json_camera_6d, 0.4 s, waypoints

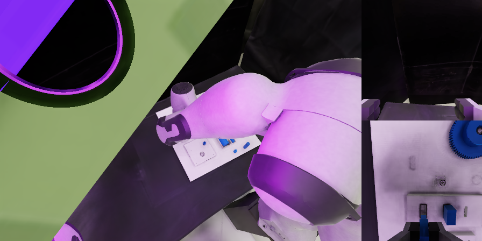R 20 50 823, 5 56 83, 89 -40 21, 8. L -303 43 337, -48 -37 79, 83 -48 28, 78. Camera 813, 0 -46 -89
{"right": {"position": [0.020, 0.050, 0.823], "rotation": [-0.444, -0.729, 0.521, 0.894, -0.395, 0.209], "gripper": 0.008}, "left": {"position": [-0.303, 0.043, 0.337], "rotation": [-0.281, -0.792, -0.542, 0.829, -0.485, 0.278], "gripper": 0.078}}

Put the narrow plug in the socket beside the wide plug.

{"right": {"position": [0.020, 0.056, 0.837], "rotation": [-0.444, -0.729, 0.521, 0.894, -0.396, 0.207], "gripper": 0.001}, "left": {"position": [-0.303, 0.043, 0.337], "rotation": [-0.280, -0.792, -0.543, 0.830, -0.484, 0.278], "gripper": 0.078}}
